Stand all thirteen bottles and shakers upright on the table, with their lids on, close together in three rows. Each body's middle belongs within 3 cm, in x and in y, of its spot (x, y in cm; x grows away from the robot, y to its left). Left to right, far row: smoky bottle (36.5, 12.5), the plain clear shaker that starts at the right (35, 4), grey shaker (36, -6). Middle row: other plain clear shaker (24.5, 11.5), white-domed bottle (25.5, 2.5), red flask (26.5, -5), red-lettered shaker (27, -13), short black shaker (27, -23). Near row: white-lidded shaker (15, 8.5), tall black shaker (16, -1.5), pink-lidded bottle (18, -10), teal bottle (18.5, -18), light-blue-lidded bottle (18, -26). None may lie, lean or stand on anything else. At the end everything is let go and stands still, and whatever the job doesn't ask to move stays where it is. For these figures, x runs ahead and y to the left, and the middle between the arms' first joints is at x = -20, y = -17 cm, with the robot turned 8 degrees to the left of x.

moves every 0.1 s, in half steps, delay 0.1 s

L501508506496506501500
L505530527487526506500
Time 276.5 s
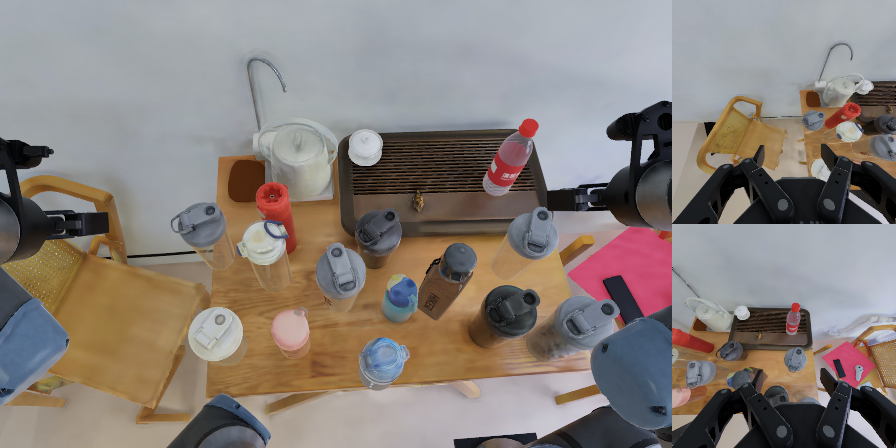C563 R588646335498587549600499507087 L408644323495587549600503506087

L513566556474556513500
L529606590461588521500
L555650620448620528500
L585688640442642531500
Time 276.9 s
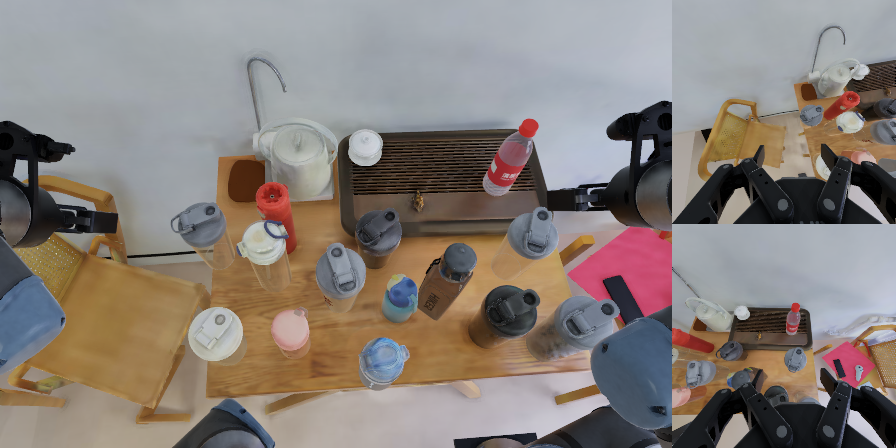C563 R588646335498587549600499507087 L409651329499591541599507486087

L576656612453616524500
L599672611452622526500
L614676601455620524500
L620676590457616523500
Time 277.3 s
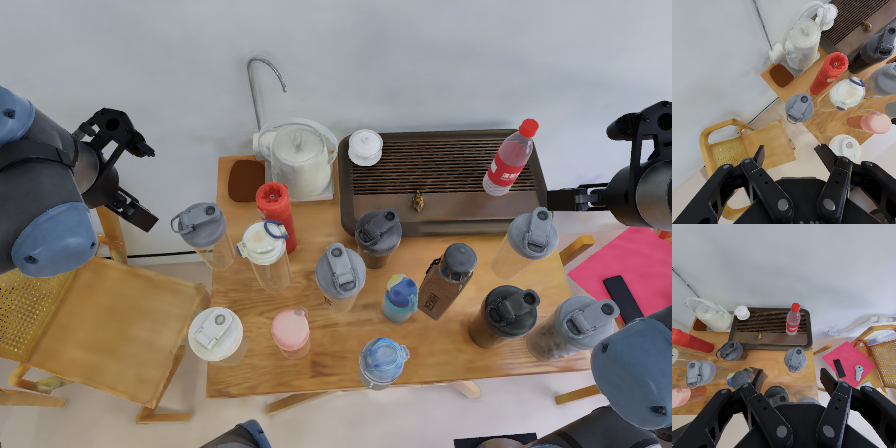C563 R588646335498587549600499507087 L418671344505598519577508436087

L606648570465598518500
L577604546476568513500
L547564526485542508500
L526534515493522505500
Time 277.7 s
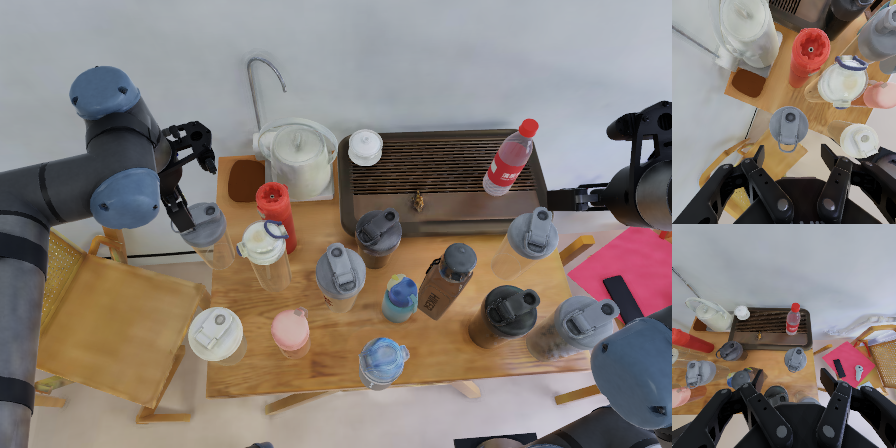C563 R588646335498587549600499507087 L431689353501600502544501410087

L511516507498510502500
L505506505
L502502502
hold
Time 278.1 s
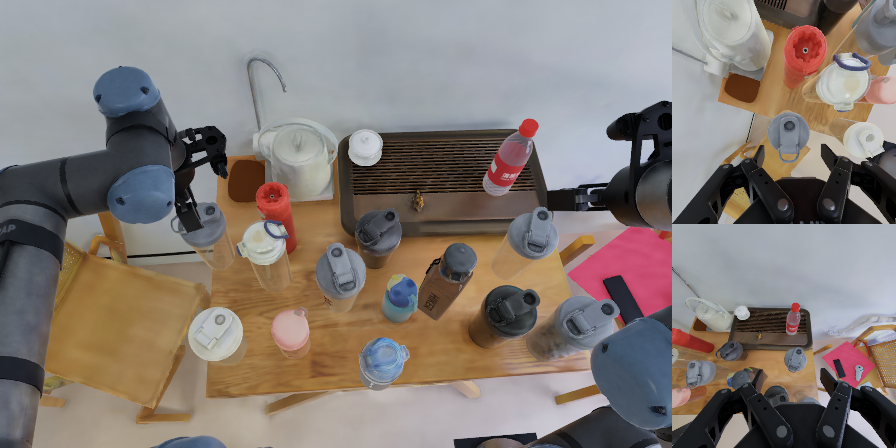C563 R588646335498587549600499507087 L433692354500600500538500407087

hold
hold
hold
L500510502498502500463
L498520504500502500463
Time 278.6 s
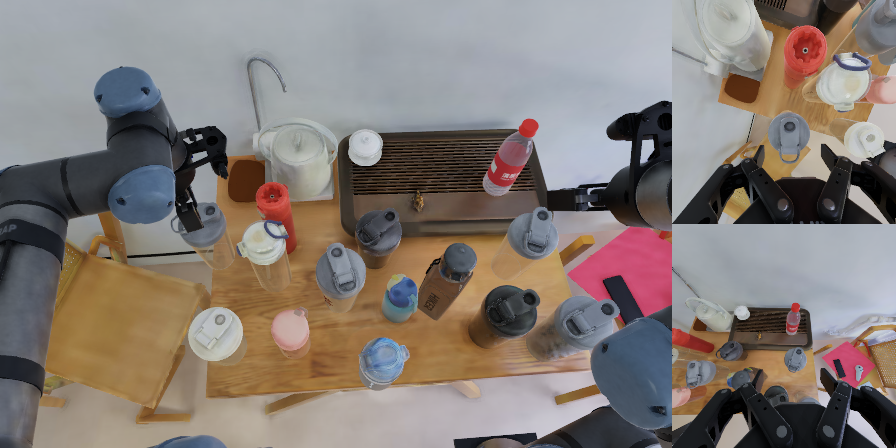C563 R588646335498587549600499507087 L433692354500600500537500407087

L498518504500502500463
L498524504
L498526504500502500479
L498524502500502500495
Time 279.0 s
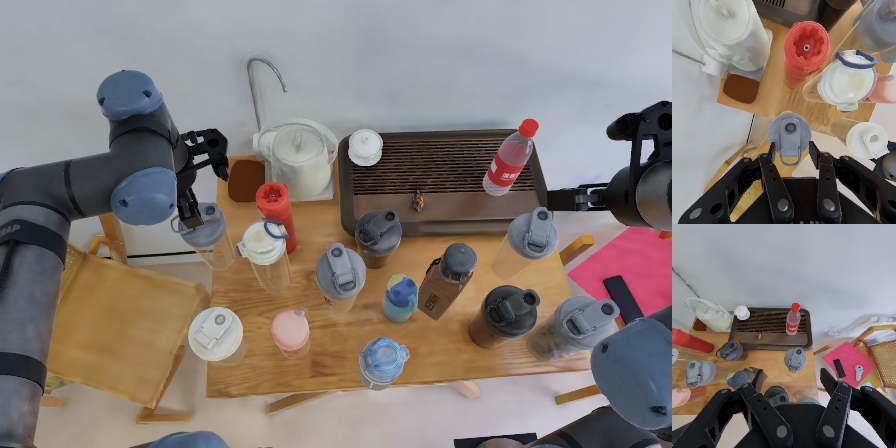C563 R588646335498587549600499507087 L433694354500600500536500407053

L498526502
L498526502
L498524500
L500520500
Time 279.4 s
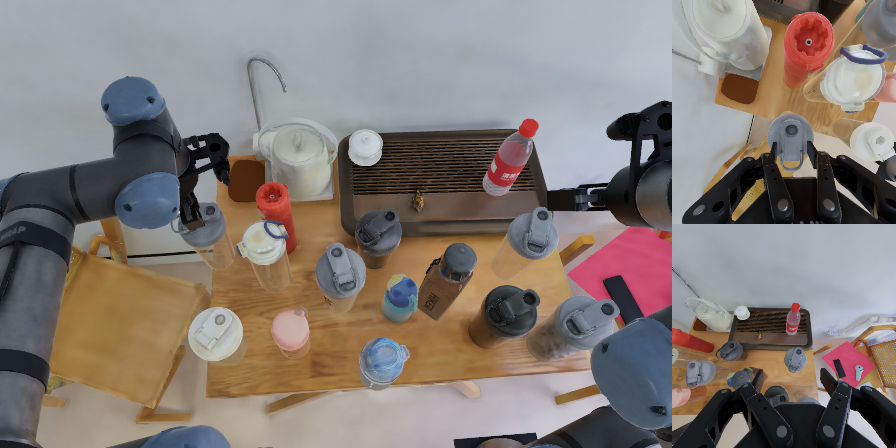C563 R588646335498587549600499507087 L433697355500600500536500407051

L500518500
L500518500
L500516500
L500514500
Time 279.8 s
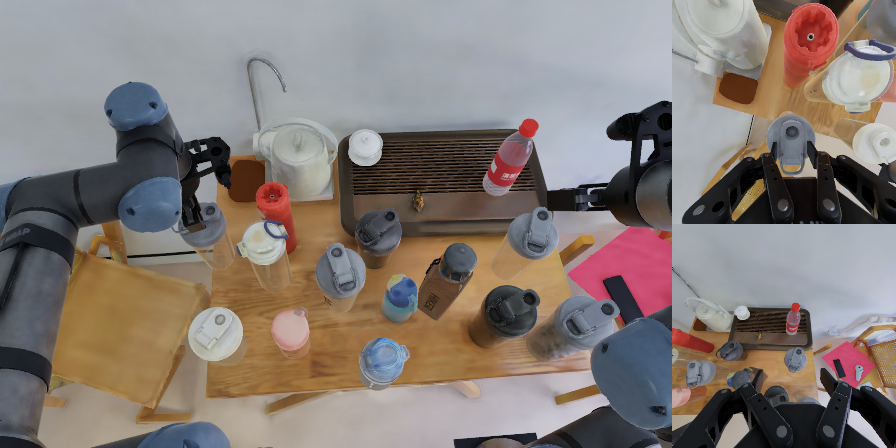C563 R588646335498587549600499507087 L433700355500600500536500407051

L500512500
L500508500500498500460
L498506500500498500460
L498502500500498500460
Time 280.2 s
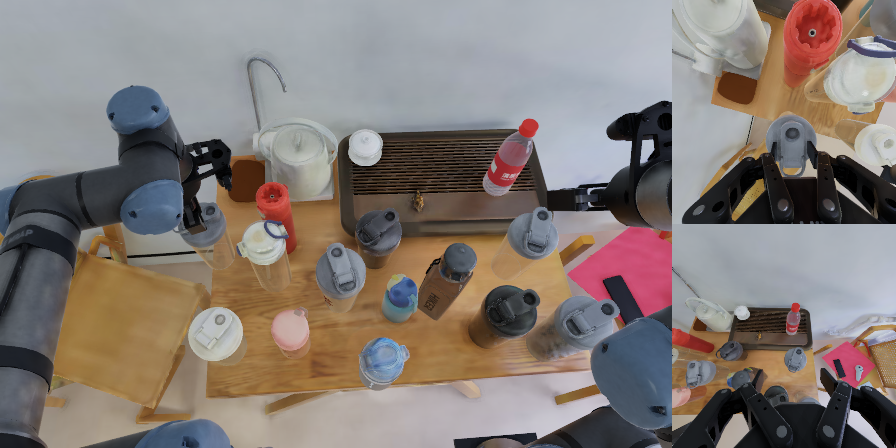C563 R588646335498587549600499507087 L433701355500600500536500407051

L498502500
L500500500500500500464
L500500500500500500466
L500488500500500500466
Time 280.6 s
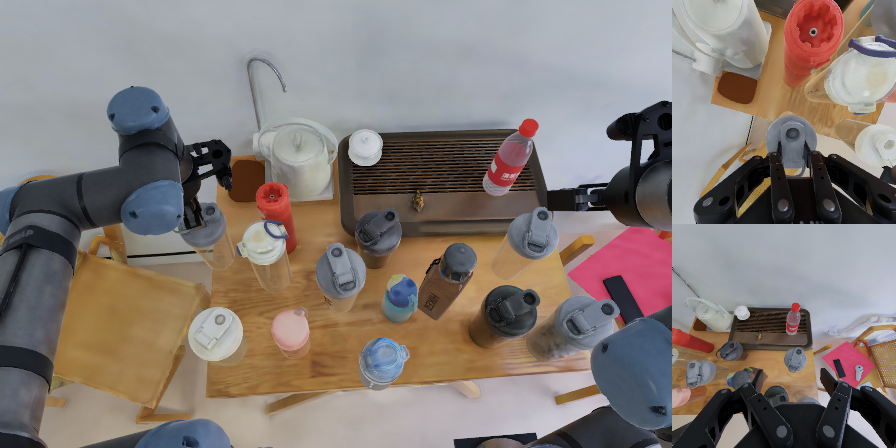C563 R588646335498587549600499507087 L433701355500600500536500407034

L500476500500500500466
L500468500
L500470502
L500476502
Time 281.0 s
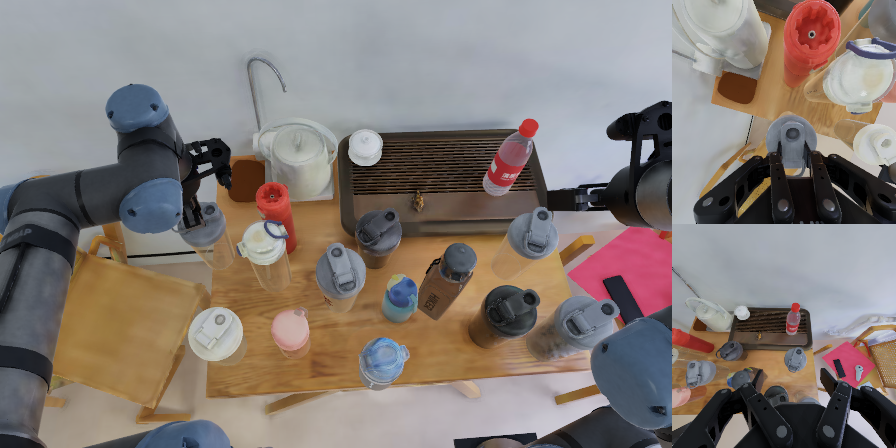C563 R588646335498587549600499507087 L433700354500600500536500407034

L500484502
L500490502
L500492502
L500494502
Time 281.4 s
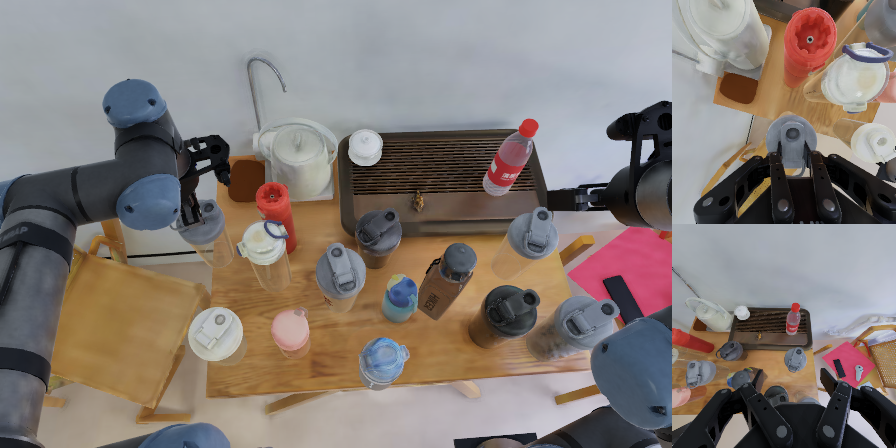C563 R588646335498587549600499507087 L433698355500600500536500407034

L500496500
L500496500
hold
hold
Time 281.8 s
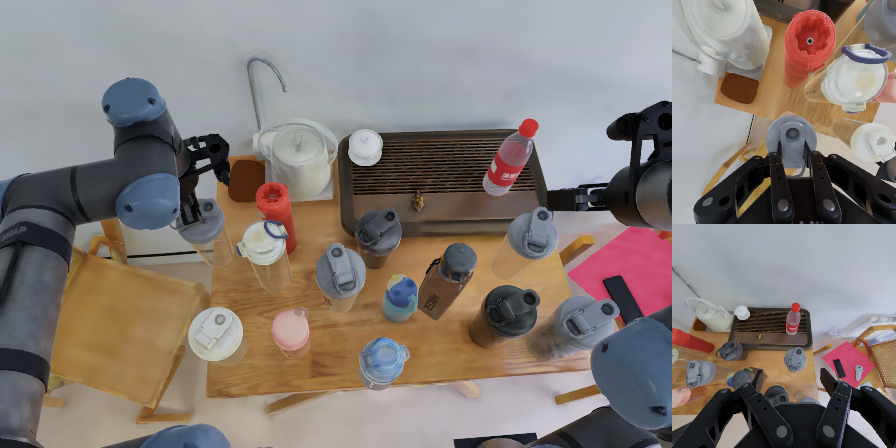C563 R588646335498587549600499507087 L433698355500600500536500407034

L509500493
L520502486
L531502482
L531504482
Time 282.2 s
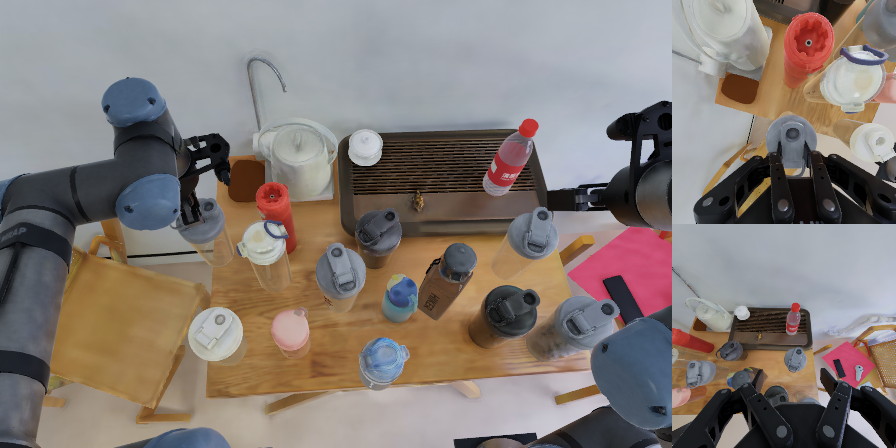C563 R588646335498587549600499507087 L434697354500600501536500407034

L531504480
L531504480
L526512483
L524520485
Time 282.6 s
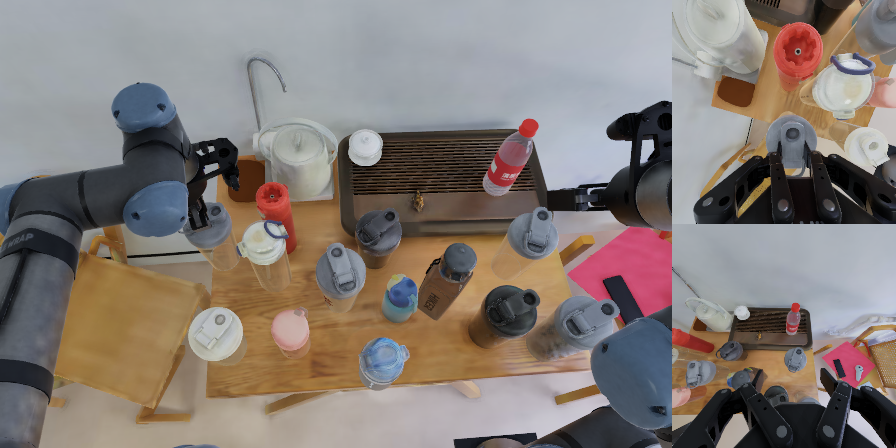C563 R588646335498587549600499507087 L437697352500600500536500407034

L515524490
L511526493
L506520497
L504516499
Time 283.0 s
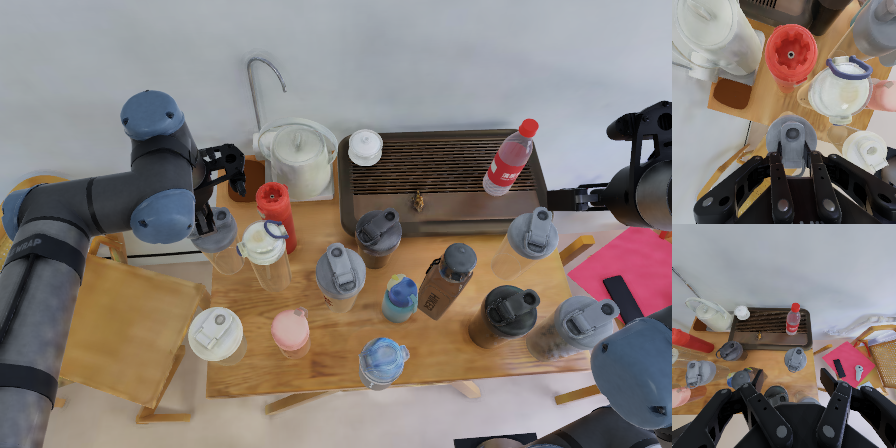C563 R588646335498587549600499507087 L439699351500600500536500407034

L502512498498500500515
L502510498498500500515
L500508498498500500515
L500508498498500500515
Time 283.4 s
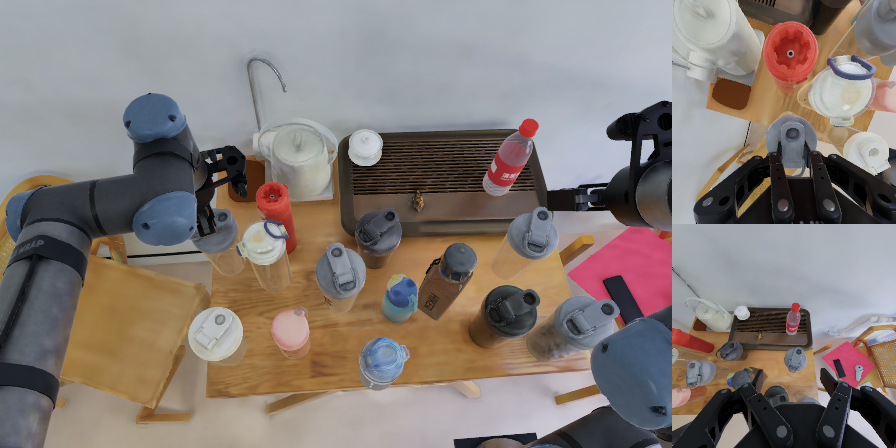C563 R588646335498587549600499507087 L440700351500600500536500407036

L500494498498500500510
L500482498
L500468500
L500456502
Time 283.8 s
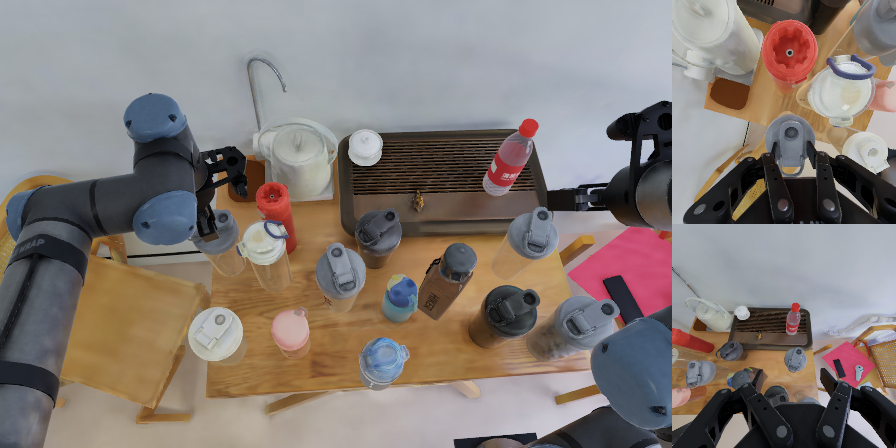C563 R588646335498587549600499507087 L440700350500600499536499407049

L500458502
L500454500502500500506
L500454500502500500506
L500462500502500500506
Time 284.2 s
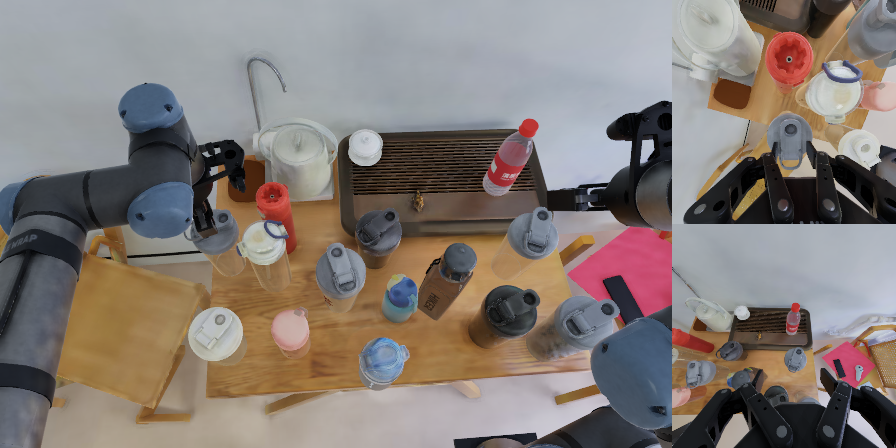C563 R588646335498587549600499507087 L440696350500600499536499407049

L500472500502500500506
L500482502
L500488502
L500492502
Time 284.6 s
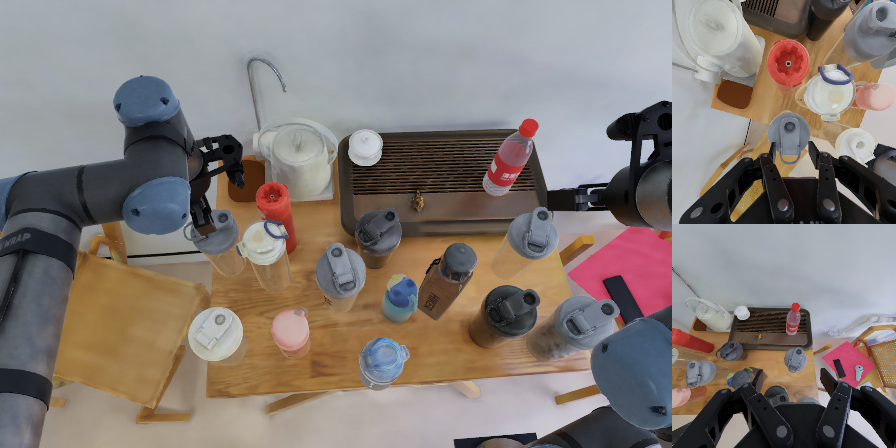C563 R588646335498587549600499507087 L440692350500600500536499407055

L500494502
L500494500
hold
hold
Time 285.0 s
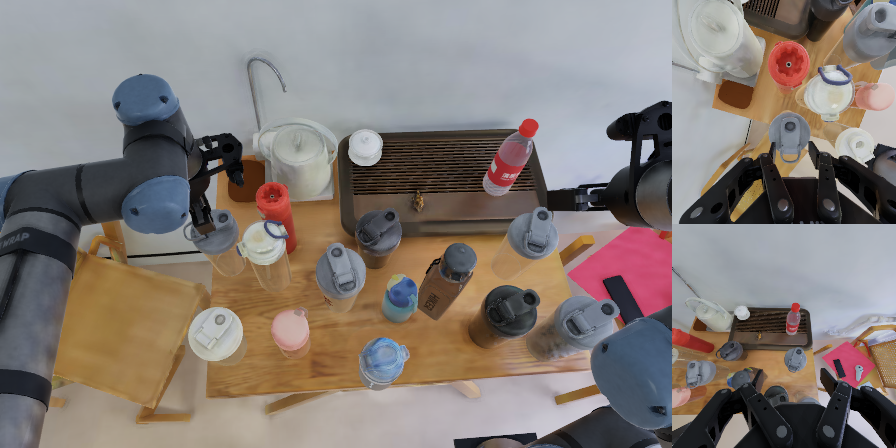C563 R588646335498587549600499507087 L440692350500600500536500407055

hold
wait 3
L501504478500494500500
L500508421500478500500
L504522343500456500500
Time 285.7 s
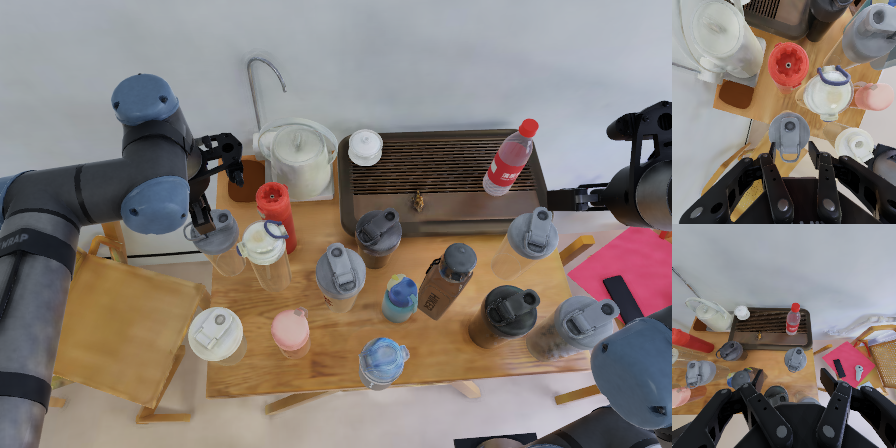C563 R588646335498587549600499507087 L440691350500600500537500407055

L509544273500434500500
L509542304500442500500
L515564282500434500500
L520580291498434500500
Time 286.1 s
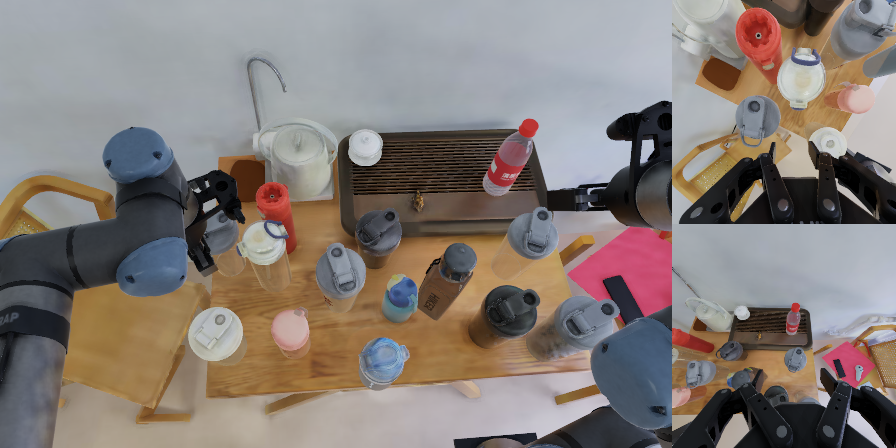C563 R588646335498587549600499507087 L440694328500600501556500417055

L519580319498442500500
L515564369498458500500
L510544419500474500500
L506526456500486500500
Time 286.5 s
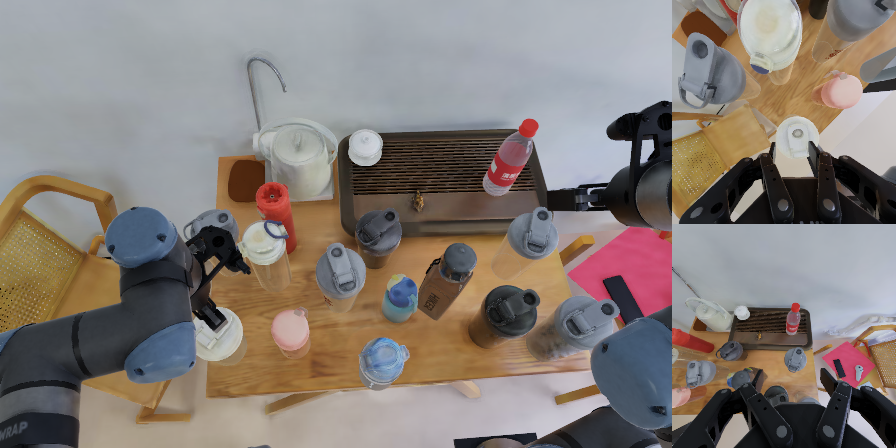C563 R588646335498587549600499507087 L443703307500600500573500432055

L503514480500494500500
L501506490
L499504496
hold
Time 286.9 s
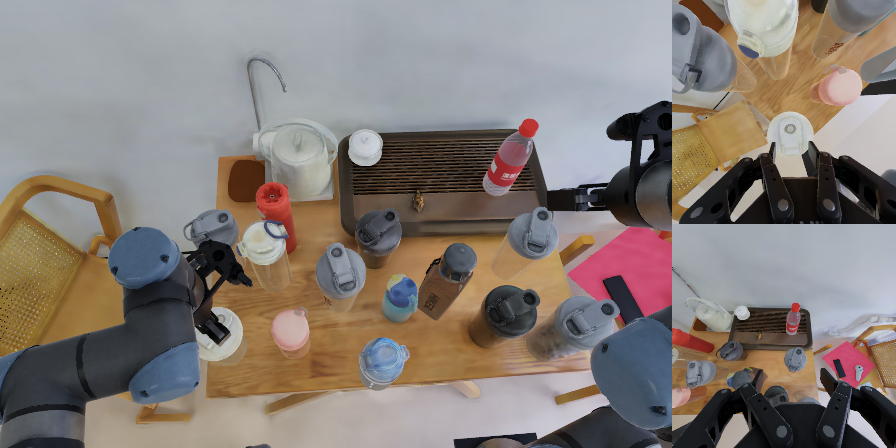C563 R588646335498587549600499507087 L443705303500600500576500435055

hold
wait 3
L502506502500494500500
L502516502500488500500
L502524502500486500500
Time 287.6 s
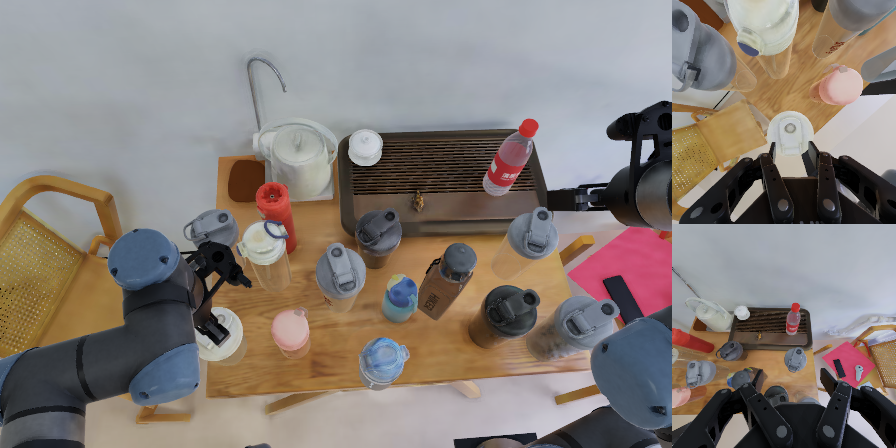C563 R588646335498587549600499507087 L443705303500600500577500436055

L502528500500488500500
L502524500500492500500
L502524500
L500524500
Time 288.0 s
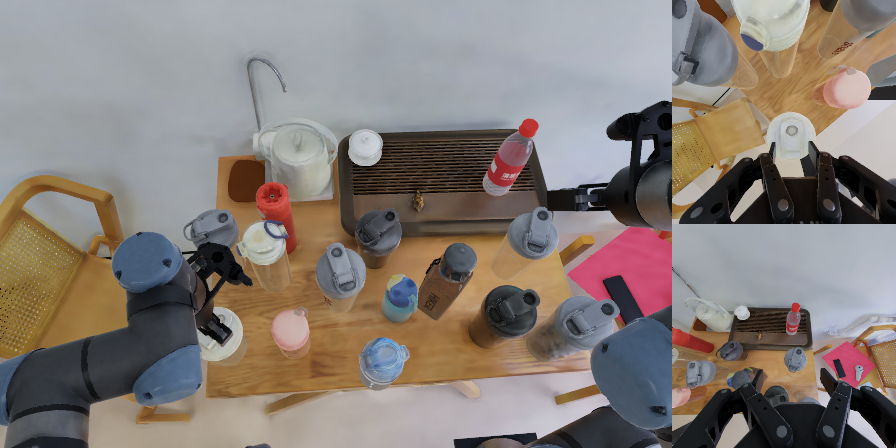C563 R588646335498587549600499507087 L443708303500600500580500440055

L500522500
L500522500
L500520500
L500518498
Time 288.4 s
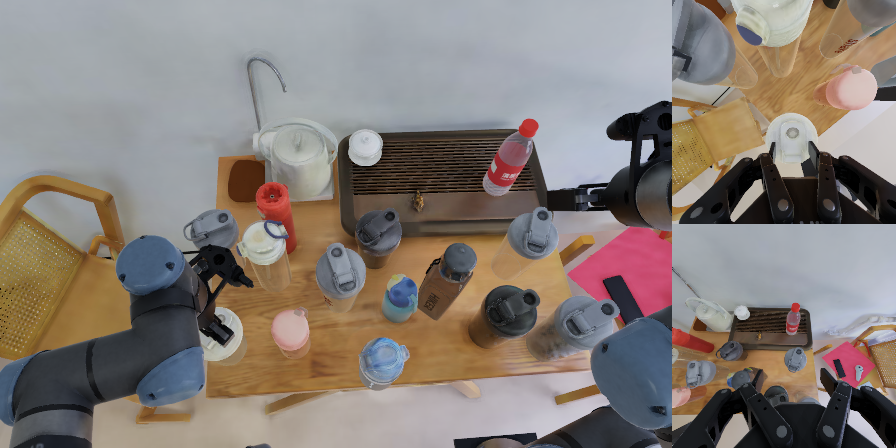C563 R588646335498587549600499507087 L443711303500600500580500440055

L500516498
L500512498
L500510500498500500460
L502506500498500500460
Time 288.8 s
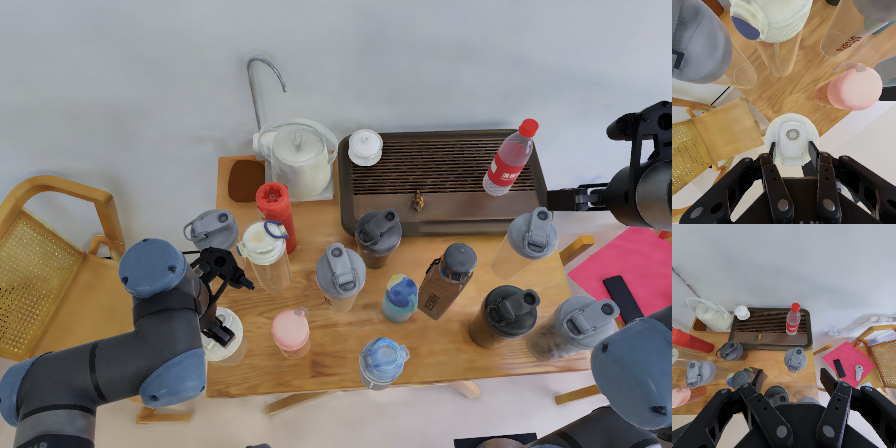C563 R588646335498587549600499507087 L443713303500600500580500440055

L502504500500500500460
hold
L500500500500500500460
L500500498500500500461
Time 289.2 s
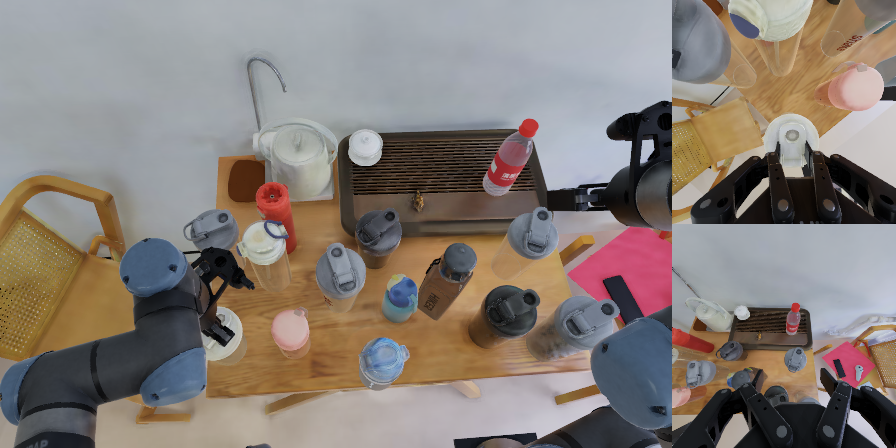C563 R588646335498587549600499507087 L443713303500600500580500440039

L500488498500500500461
L500476498500500500461
L500470498
L500472502
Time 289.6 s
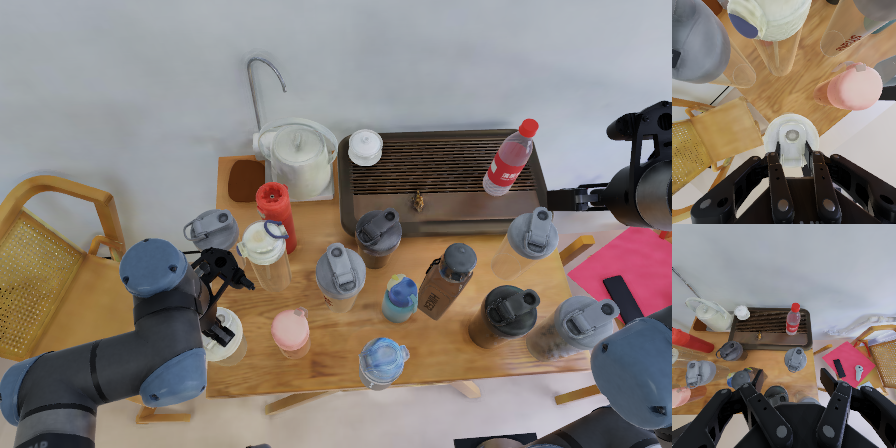C563 R588646335498587549600499507087 L443713303500600500580500440038

L500478502
L500486502
L500492502
L500494500
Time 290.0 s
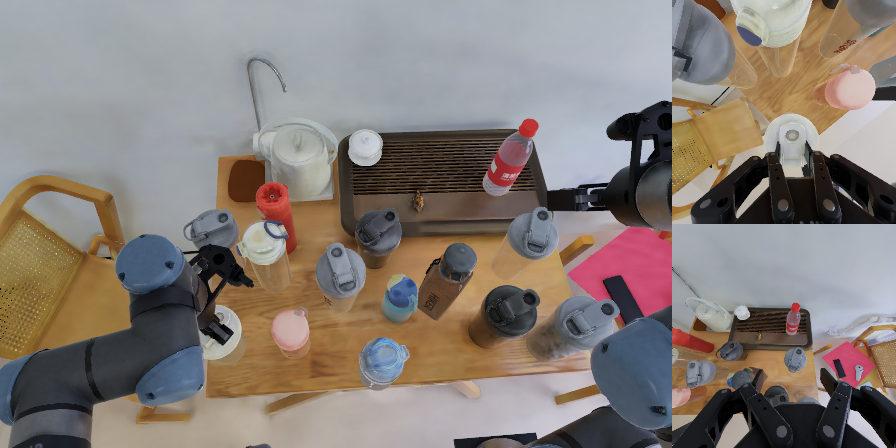C563 R588646335498587549600499507087 L443710303500600500580500440038

hold
hold
hold
hold
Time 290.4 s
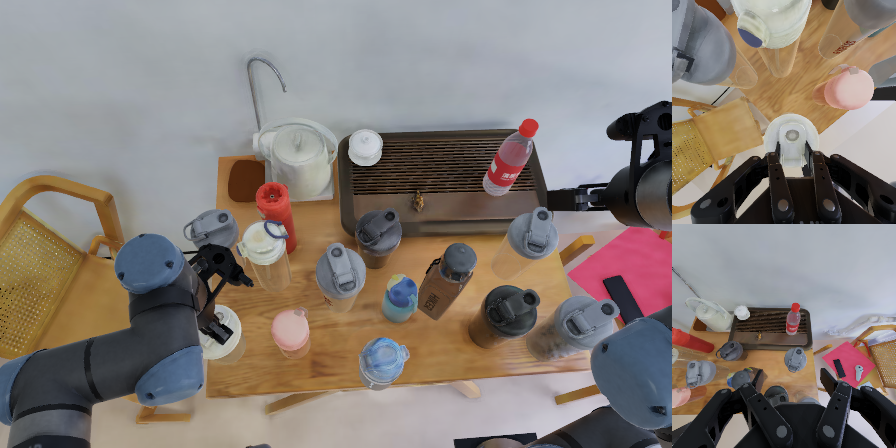C563 R588646335498587549600499507087 L443709303500600500580500440038

L500500512
L501502524
L501502536
L500502544
L500502548
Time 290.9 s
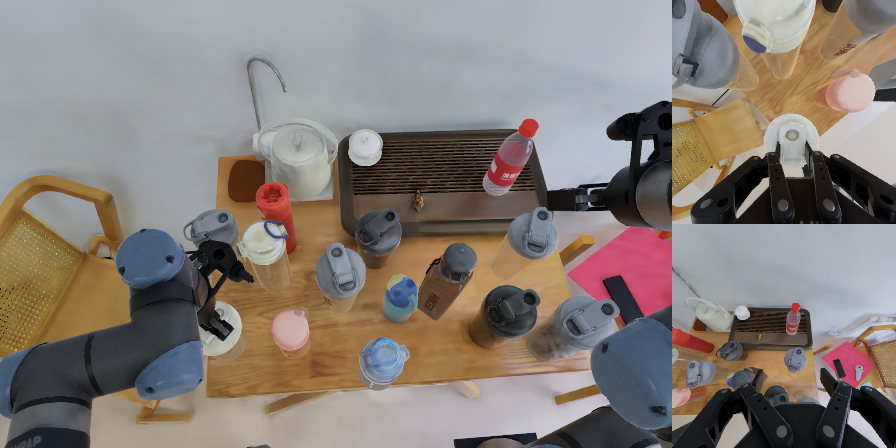C563 R588646335498587549600499507087 L443709305500600500580500440038

L500502548
L502502551
L500502546
L502502547
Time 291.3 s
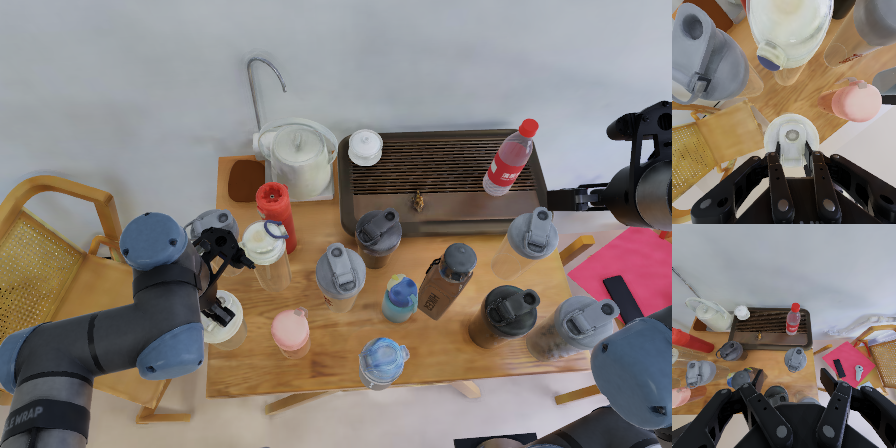C563 R588646335498587549600499507087 L443709310500600500580500440038

L502502547
L502502549
L502502547
L500502546
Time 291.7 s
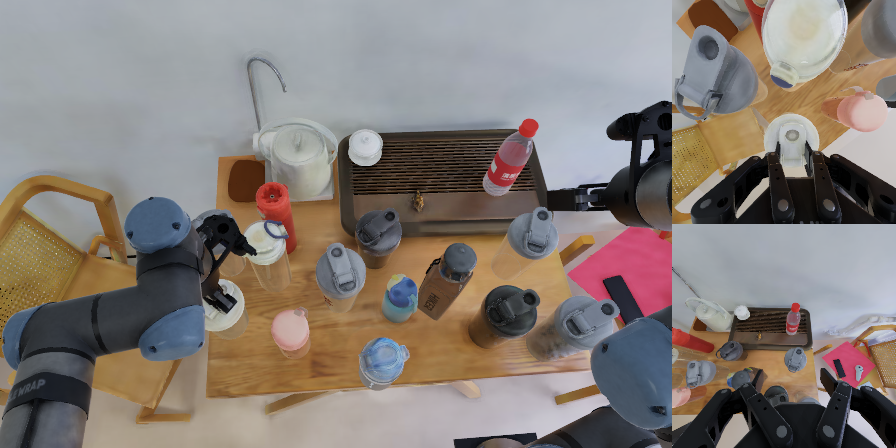C563 R588646335498587549600499507087 L444709316500600500580500440038

L500502546
L501510540
L501518536
L501522524
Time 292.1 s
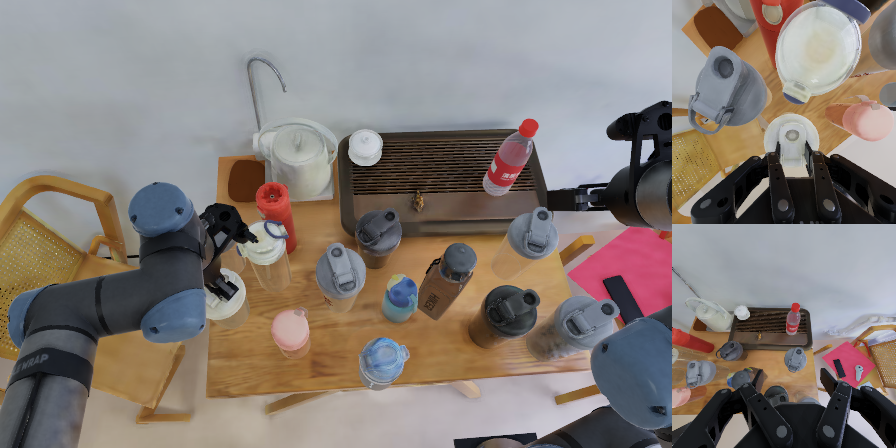C563 R588646335498587549600499507087 L444709322500600500580500440038

L500524516
L499520508
L499516504
L500514500500500500515
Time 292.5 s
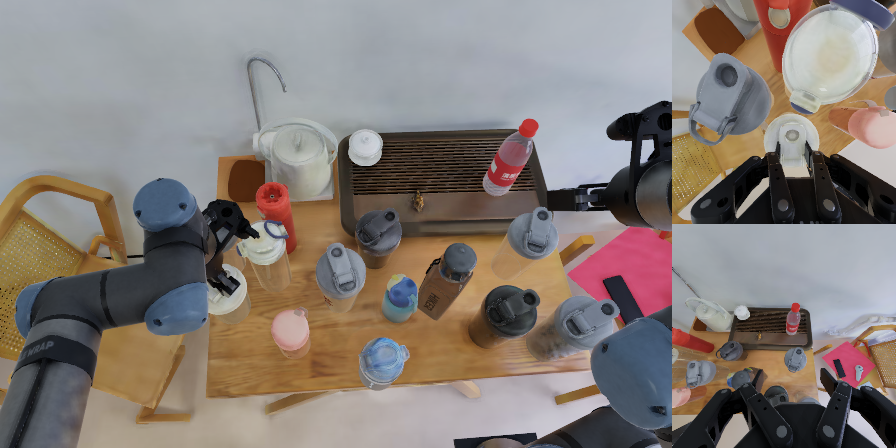C563 R588646335498587549600499507087 L444711324500600500580500440038

L500510500500500500515
L500508500498500500515
L500506500498500500515
L500492498498500500512
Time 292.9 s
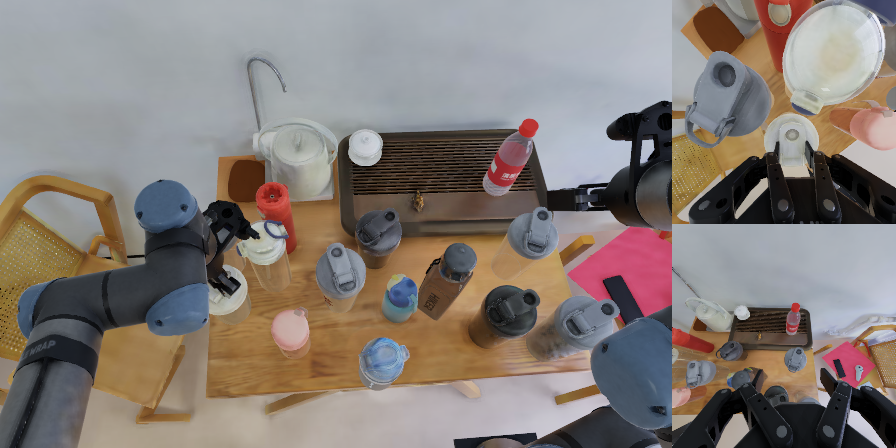C563 R588646335498587549600499507087 L444712324500600500580500440041

L500478498
L500466500
L500456500
L500452500
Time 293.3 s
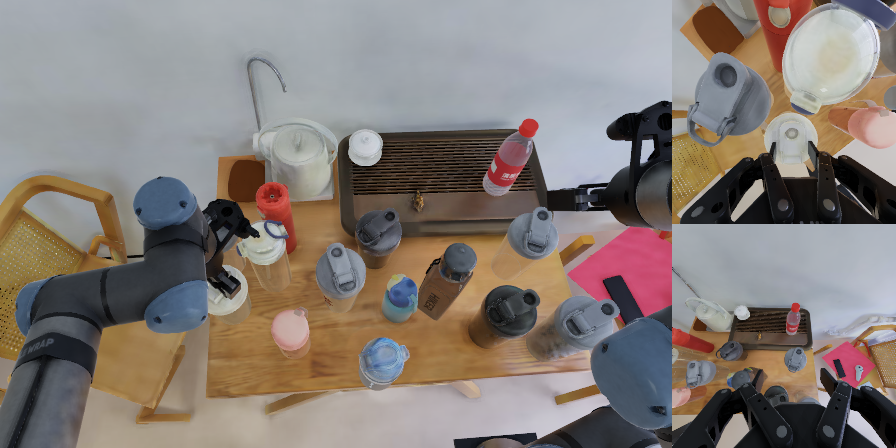C563 R588646335498587549600499507087 L444711324500600499580499440053

L500450500
L500450500
L500456500
L500456500
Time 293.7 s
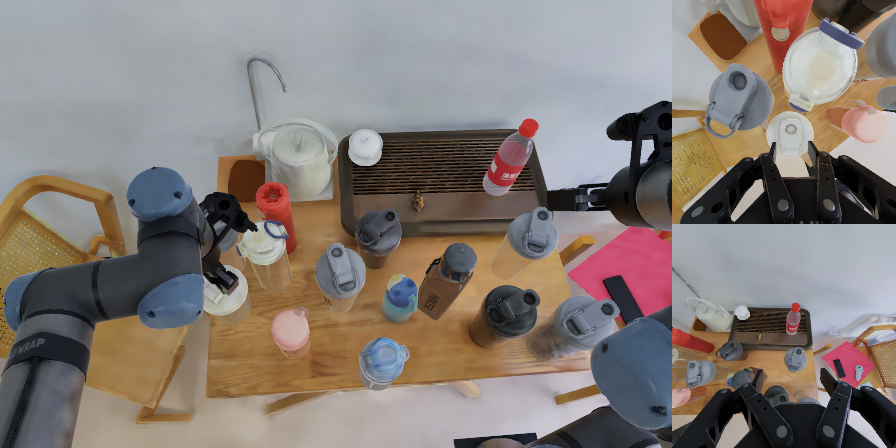C563 R588646335498587549600499507087 L444705324500600499580499440053

L500456500
L500452500
L500454500
L500454500502500500528
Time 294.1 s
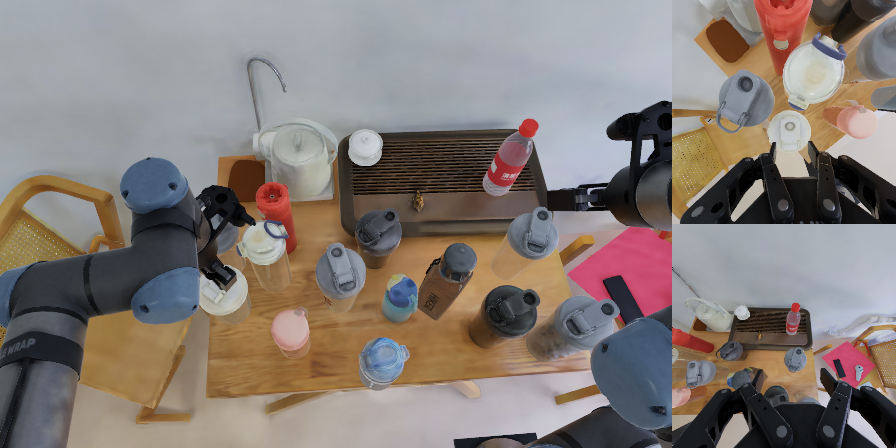C563 R588646335498587549600499507087 L444700324500600499580499440053

L500452500502500500528
L500464500502500500528
L500474500500500500528
L500484500500500500513
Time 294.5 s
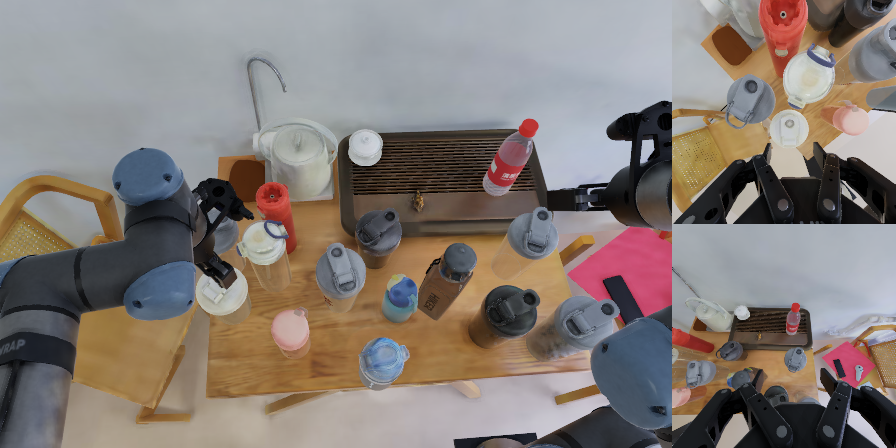C563 R588646335498587549600499507087 L444695324500600500580500440075

L498492500
L498494500
L500496500
L500498500
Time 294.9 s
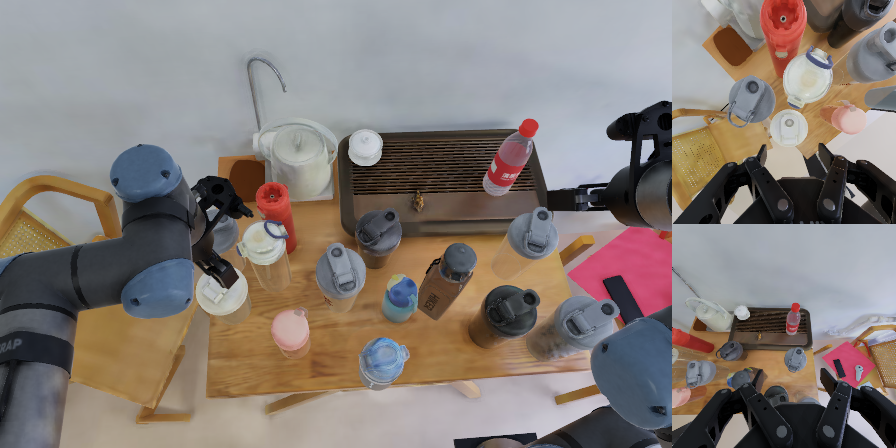C563 R588646335498587549600499507087 L444694324500600500580499440081

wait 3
L506494517
L526476562
L559460622
L602450682500498500500
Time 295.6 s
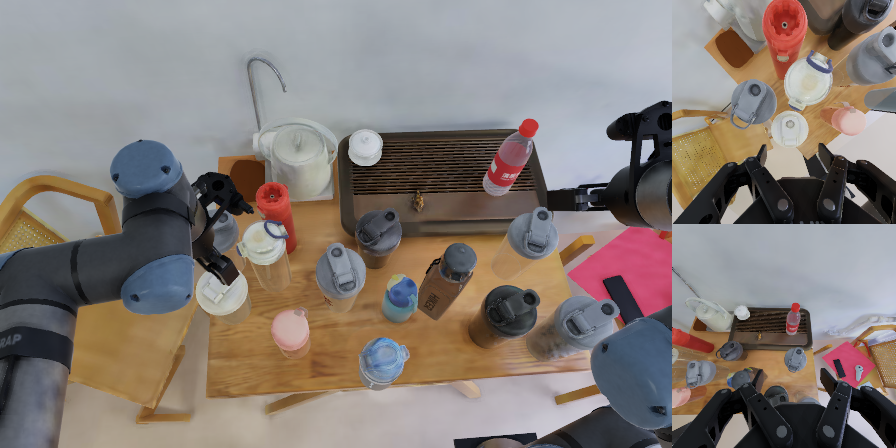C563 R588646335498587549600499507087 L445692327500600500580500440081

L638454717
L621468677
L630484666
L611496627
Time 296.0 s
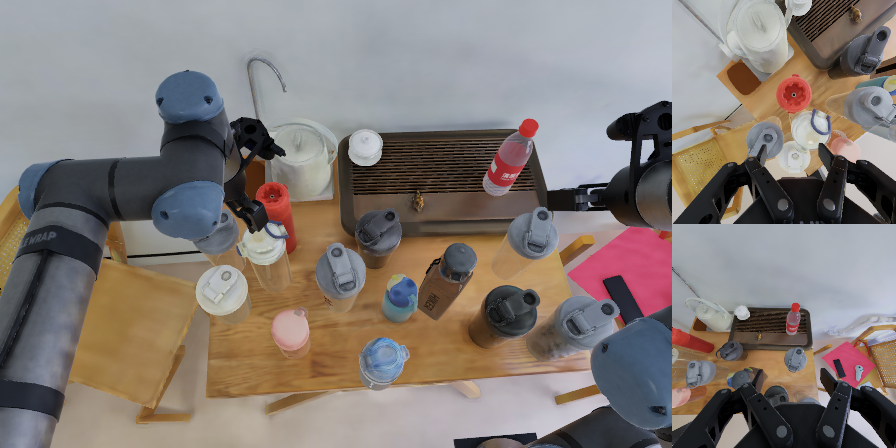C563 R588646335498587549600499507087 L457686349500600500581500441081

L581500589
L554504555
L530504530
L516504514
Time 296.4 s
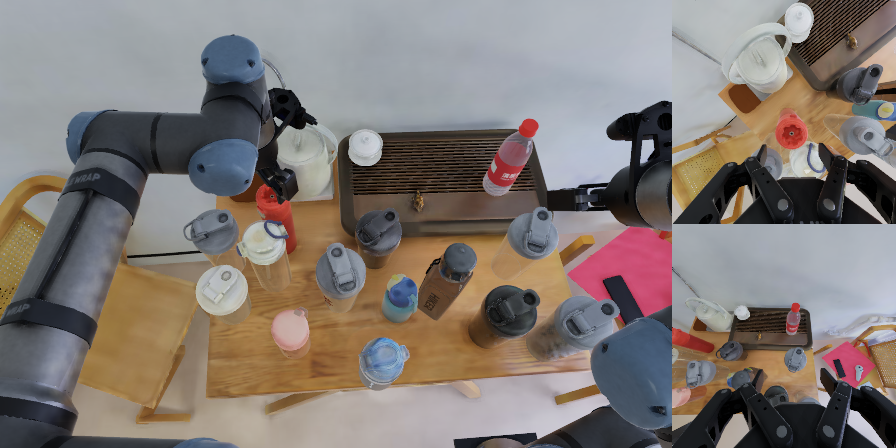C563 R588646335498587549600499507087 L468686361500600500581500441081

L509504507
L506502503
hold
hold
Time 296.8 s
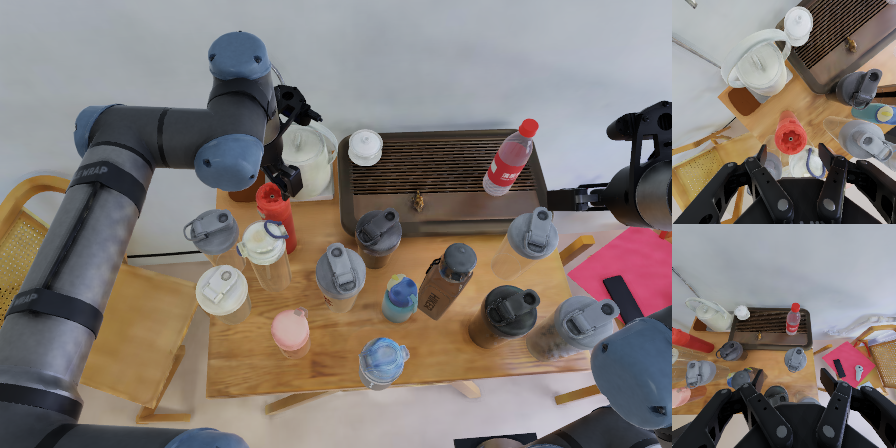C563 R588646335498587549600499507087 L469686363500600500581500441081

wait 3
L496512498
L494524497
L494536497
L496540498
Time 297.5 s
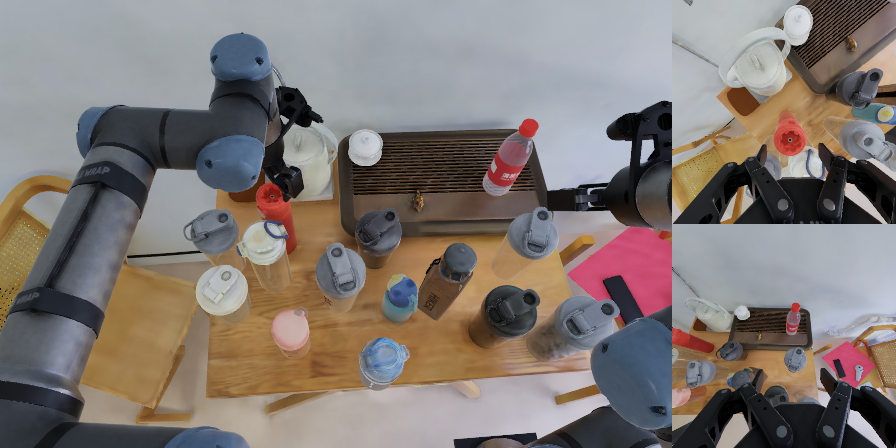C563 R588646335498587549600499507087 L470687363500600500581500441081

L496534499
L498534500
L498534500
L498534500
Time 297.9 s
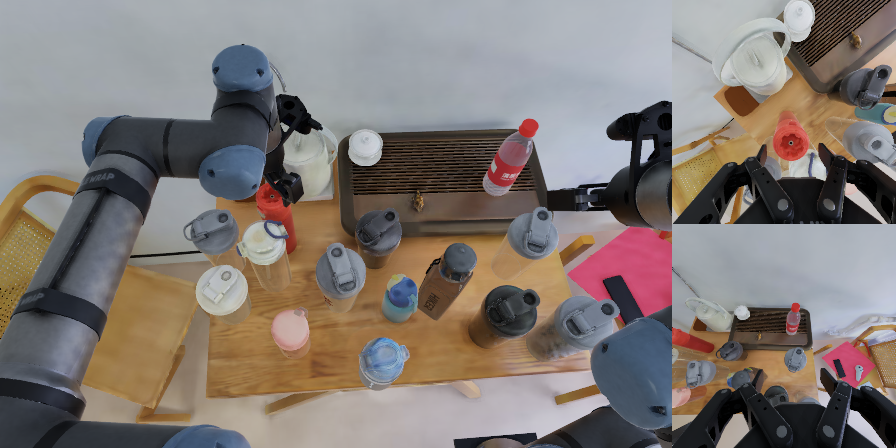C563 R588646335498587549600499507087 L469691362500600500581500441081

L498534500
L498532500
L498530500
L498524502
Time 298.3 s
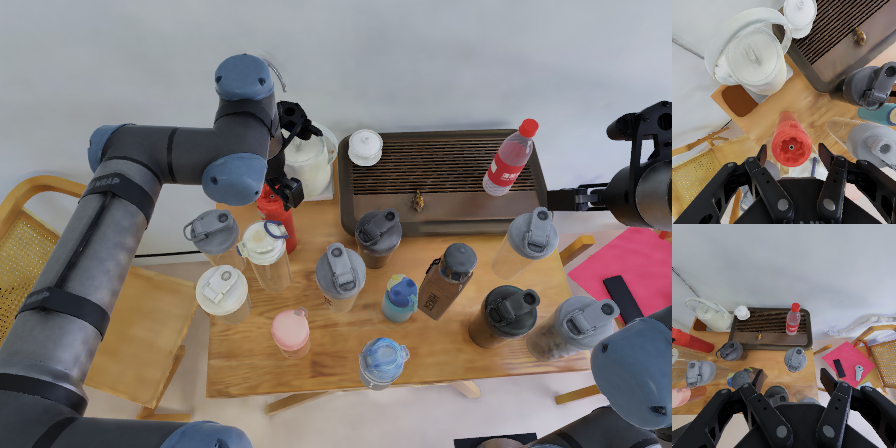C563 R588646335498587549600499507087 L469695362500600500581500441081

L498522502
L498520502
L498518500
L498516500
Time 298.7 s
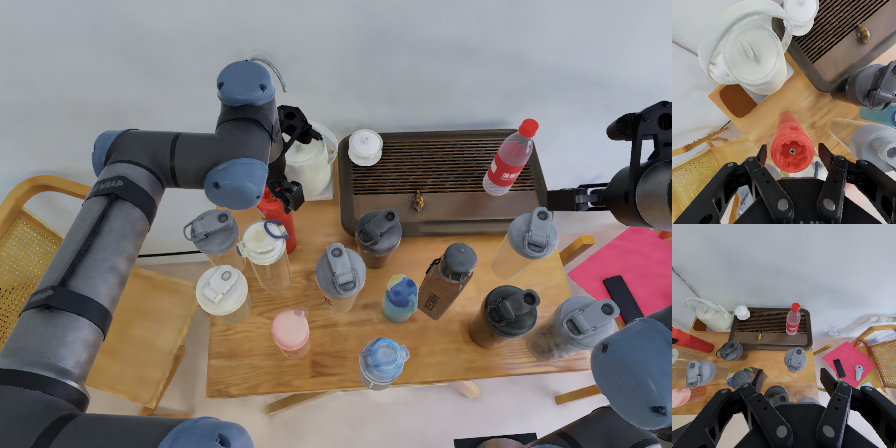C563 R588646335498587549600499507087 L469698362500600500581500441081

L498514500
L498510500500498500460
L498508500500498500460
L498504500500498500460
